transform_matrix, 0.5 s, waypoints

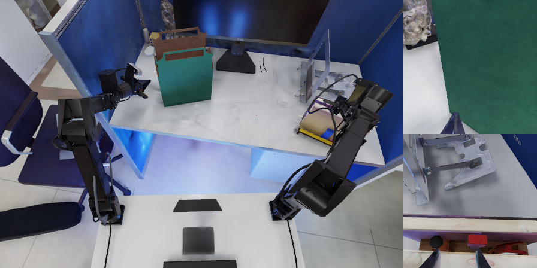R 305 -529 225, 67 -39 -63, -50 -87 1, 30. L 538 206 114, 66 -69 -29, -72 -70 3, 0. Camera -164 0 858, 50 -2 -86, -3 -100 1
right matrix: 0.549 -0.497 0.672 0.305 -0.309 -0.867 -0.390 -0.529 0.777 0.006 -0.630 0.225; gripper: 0.030
left matrix: 0.221 -0.717 0.661 0.538 -0.192 -0.696 -0.692 0.206 0.956 0.026 -0.291 0.114; gripper: 0.000

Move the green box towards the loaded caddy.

right matrix: 0.571 0.013 0.821 0.385 -0.050 -0.997 0.051 -0.399 0.819 -0.070 -0.569 0.218; gripper: 0.000
left matrix: 0.183 -0.752 0.633 0.532 -0.196 -0.659 -0.726 0.198 0.963 0.009 -0.268 0.119
